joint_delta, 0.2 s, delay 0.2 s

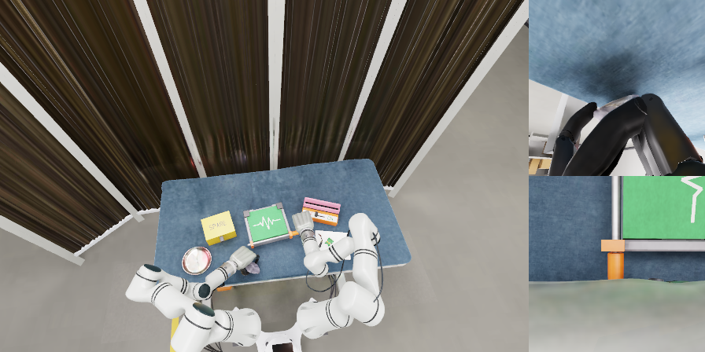R joints 63 -90 17 -120 -4 95 -74, 384 -147 97, -3 21 -98, 99 15 0, 44, tips -20 92 116, -35 127 136, -30 86 77, -42 86 60, -61 80 54. L joints -38 -86 -2 -106 65 43 45, 256 89 22, -36 -36 -86, 72 -70 0, 47, tips 12 89 120, 34 128 143, 31 83 84, 45 84 68, 61 80 58. Camera -95 34 1296, 55 -3 -83, -10 -99 -3

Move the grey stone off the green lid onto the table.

R500500500500500500500497t500500500i500500500 L502487502519512493488520t500500500i500502500
